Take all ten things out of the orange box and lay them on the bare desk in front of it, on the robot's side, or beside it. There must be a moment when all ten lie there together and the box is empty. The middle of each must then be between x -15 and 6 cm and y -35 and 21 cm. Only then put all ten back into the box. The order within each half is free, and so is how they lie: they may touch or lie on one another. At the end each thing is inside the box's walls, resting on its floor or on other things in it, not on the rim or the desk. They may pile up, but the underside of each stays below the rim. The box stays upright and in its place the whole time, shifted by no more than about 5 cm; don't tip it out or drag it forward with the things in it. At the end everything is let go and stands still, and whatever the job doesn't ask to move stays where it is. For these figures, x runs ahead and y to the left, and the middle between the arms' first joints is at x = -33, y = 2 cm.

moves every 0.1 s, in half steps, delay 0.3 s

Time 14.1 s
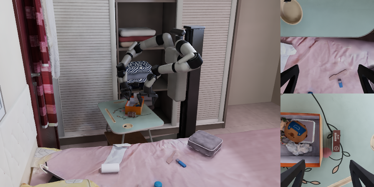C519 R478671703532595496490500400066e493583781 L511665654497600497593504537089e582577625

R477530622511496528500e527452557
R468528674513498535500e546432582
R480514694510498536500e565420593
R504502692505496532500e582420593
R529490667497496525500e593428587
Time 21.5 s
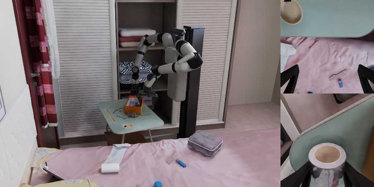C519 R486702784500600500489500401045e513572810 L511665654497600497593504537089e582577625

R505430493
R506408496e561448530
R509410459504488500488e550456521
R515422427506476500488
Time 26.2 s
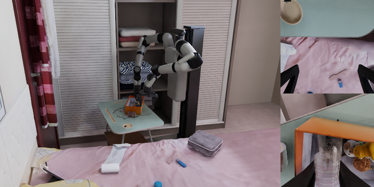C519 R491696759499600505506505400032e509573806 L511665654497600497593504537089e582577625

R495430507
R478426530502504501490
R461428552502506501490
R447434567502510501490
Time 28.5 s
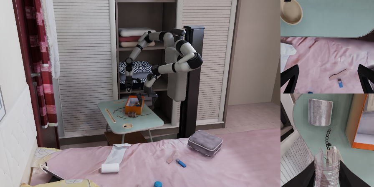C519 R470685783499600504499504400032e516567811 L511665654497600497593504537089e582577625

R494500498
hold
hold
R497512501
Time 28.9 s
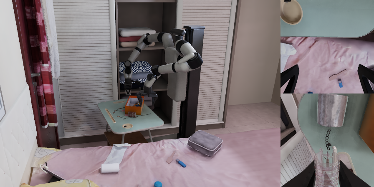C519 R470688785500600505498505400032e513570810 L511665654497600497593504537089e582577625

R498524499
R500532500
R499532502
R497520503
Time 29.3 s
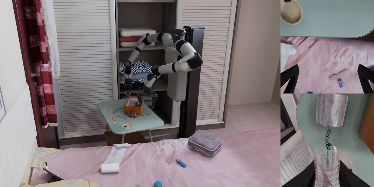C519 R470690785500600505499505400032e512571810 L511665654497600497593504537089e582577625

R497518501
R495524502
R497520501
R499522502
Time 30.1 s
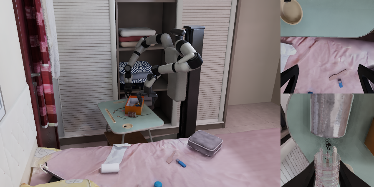C519 R470699785500600505499505400032e509577808 L511665654497600497593504537089e582577625

R495506502499500502520
R497504503499500502520
R497484503499500502518
R497468503
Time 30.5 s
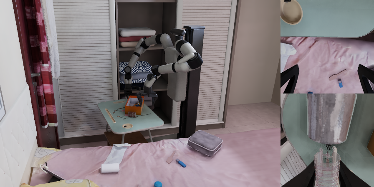C519 R471701785501600505500505400032e508578808 L511665654497600497593504537089e582577625

R497434503
R496410509
R496392509502504501528
R493384508503504503528
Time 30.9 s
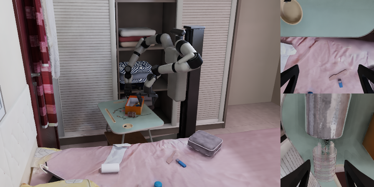C519 R470696784500600503501503400050e511574809 L511665654497600497593504537089e582577625

R495428507501502503516
R497474507
R507502509
R507502505
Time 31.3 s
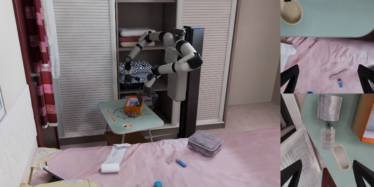C519 R468675784498600504500504400077e518565812 L511665654497600497593504537089e582577625

R505502504
R505502504
R505502504
R503502503
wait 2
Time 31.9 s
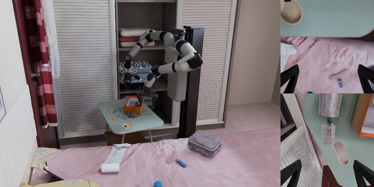C519 R469676784499600504500504400078e519564812 L511665654497600497593504537089e582577625

hold
L497502503500502500500e498502499
L484506513502508501500e489506500
L470510529505518504500e478512500
L456514543506530507500e470518501
L446516557508538507500e458522503
L441520572508544507500e447526505
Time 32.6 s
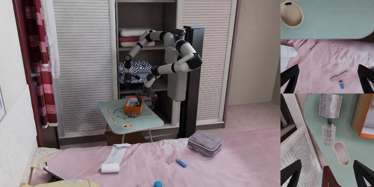C519 R469676784499600504500504400078e519564812 L509666656497600498594504534089e580579625

L440522584508550507500e438528511
L442522598508558507500e432528517
L448522604505562508500e428528522
L456520612503566508500e425526529
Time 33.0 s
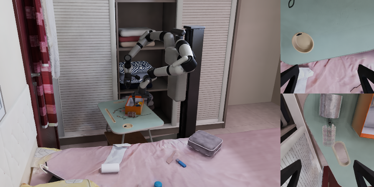C519 R469676784499600504500504400078e519564812 L497670671492599507600508502089e570584627

L466522613502570505500e423524535
L475522610499572504500e422520541
L486522604494572504500e425516546
L497522597492572503500e430512550
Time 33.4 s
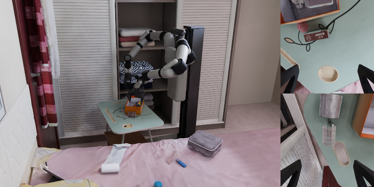C519 R469676784499600504500504400078e519564812 L489675690491599514592513463089e558589631

L503520587490570503500e435510554
L505520570489564502500e441506555
L508518559486560503500e448502553
L508516546486554503500e455500551
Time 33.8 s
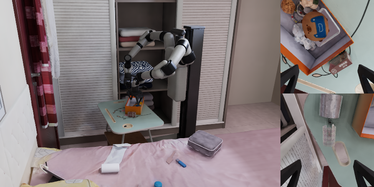C519 R469676784499600504500504400078e519564812 L488681712498599514556513418089e542592641

L507512537487546501500e463500546
L503510525487536501500e471498538
L501508515490528503500e479498528
L500504506493518502500e489498517
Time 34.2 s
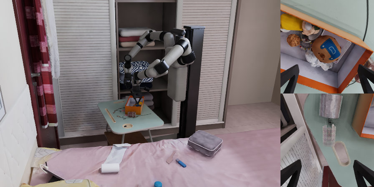C519 R469676784499600504500504400078e519564812 L490684723501600506521506402089e533593651

L496502499496506500500e495498507
L496500494
L498500495
L498500495
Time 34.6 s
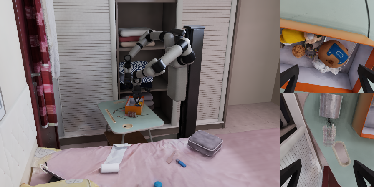C519 R469676784499600504500504400078e519564812 L491685726501600502508502400089e529593655

L498500495
L499500497
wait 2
L498514493499498502490
L499526487499496502490
L500534489500498500494
L502538501
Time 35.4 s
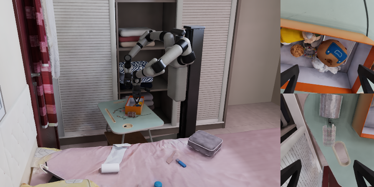C519 R469676784499600504500504400078e519564812 L491686724500600500508500400084e529594655

L504536506
L508532512
L507530511
L503530508
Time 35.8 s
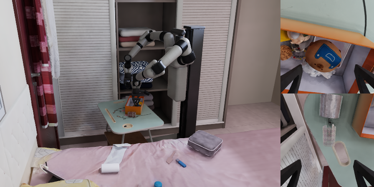C519 R469676784499600504500504400078e519564812 L489692721499600498509498400078e529596656

L505522508
L507516509
L505508508504500500460
L505504508504500500460
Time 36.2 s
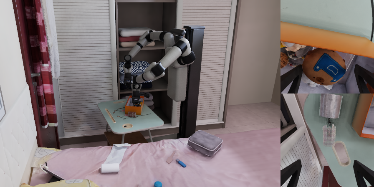C519 R469676784499600504500504400078e519564812 L490697722499600498509498400078e529599657

L504502506503500499460
L504502506503500499460
L504502506503500499460
L504502506503500499460
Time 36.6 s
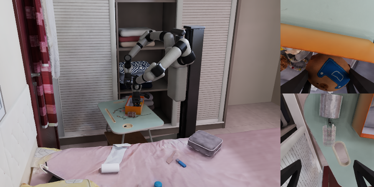C519 R469676784499600504500504400078e519564812 L490698722499600499509499400046e529600658

L502486505
L503468503
L504436501
L494412498
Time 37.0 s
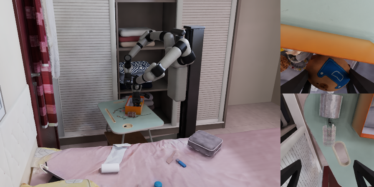C519 R469676784499600504500504400078e519564812 L490698722500600500509500400046e529600657

L493402467499496502490
L504408439
L503448446496494500490
L496480477
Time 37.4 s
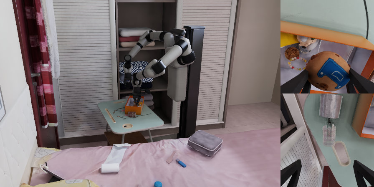C519 R469676784499600504500504400078e519564812 L491686723500600502509501400046e530593654

L503496503
L504496506
L502496505
L502496505
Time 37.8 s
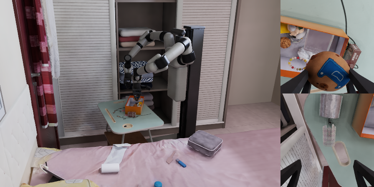C519 R469676784499600504500504400078e519564812 L491677715500600500511500401046e534585649

hold
hold
hold
hold
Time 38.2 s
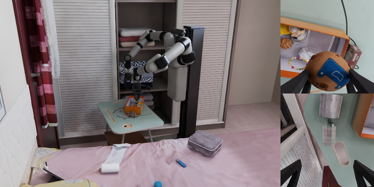C519 R469676784499600504500504400078e519564812 L492677715500600500511500401046e534585649

L503500482
L505500464
L507500436500496500490
L504500422
L504500422499496502490
L507504426499496502490
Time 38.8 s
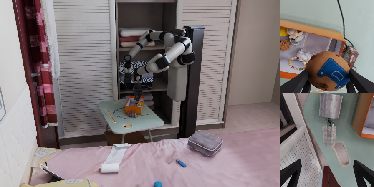C519 R469676784499600504500504400078e519564812 L493677711501600501512501401046e537584646

L509504426499496502490
L509506420498496499490
L506504440
L504518444499496502490
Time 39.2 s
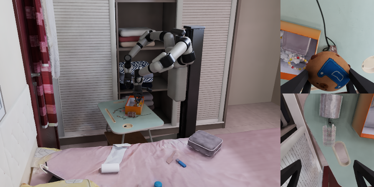C519 R469676784499600504500504400078e519564812 L494677698500600501515501401046e543581641

L505534436
L510542423
L512534445498496499490
L511536453
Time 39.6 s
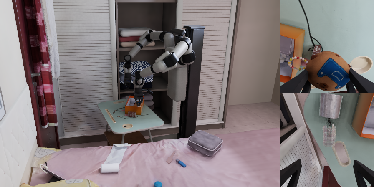C519 R469676784499600504500504400078e519564812 L495679686499600501517501401046e548579638

L509544448
L511554436501496498490
L513540449
L512540451
